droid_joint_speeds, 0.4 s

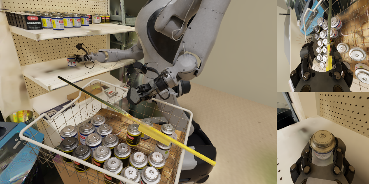R joints 107 66 -101 -82 -67 6 4, 605 -312 -244, 99 1 -13, 2 -100 3, 68. L joints 58 43 15 -135 52 32 29, 185 469 -171, 81 -1 -59, -46 -64 -62, 54. Camera 263 1015 156, -16 -87 -46, -99 14 7

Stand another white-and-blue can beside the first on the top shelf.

[-0.26, 0.13, -0.14, -0.43, -0.19, 0.34, 0.11, 0.78, 0.00, 0.00, 0.00, 0.00, 0.00, 0.00, 0.00, 0.55]
